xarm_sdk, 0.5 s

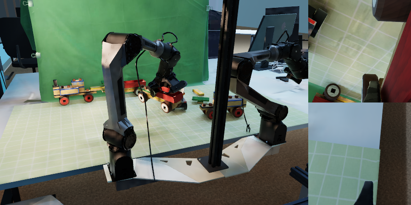R 33 -498 205, 9 -75 -66, -99 -15 4, 72. L 274 68 149, 53 0 -85, -35 91 -21, 52. Camera -689 424 499, 88 -31 -36, -33 -94 0
right.set_servo_cartesian([33.5, -497.9, 205.3, 176.8, -49.0, -78.9])
right.set_gripper_position(613)
left.set_servo_cartesian([274.2, 67.6, 149.4, -165.9, 28.9, -151.9])
left.set_gripper_position(443)

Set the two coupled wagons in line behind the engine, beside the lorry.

right.set_servo_cartesian([33.3, -497.9, 205.2, 176.7, -48.9, -78.8])
right.set_gripper_position(610)
left.set_servo_cartesian([273.4, 70.4, 146.9, -158.7, 17.2, -126.9])
left.set_gripper_position(338)
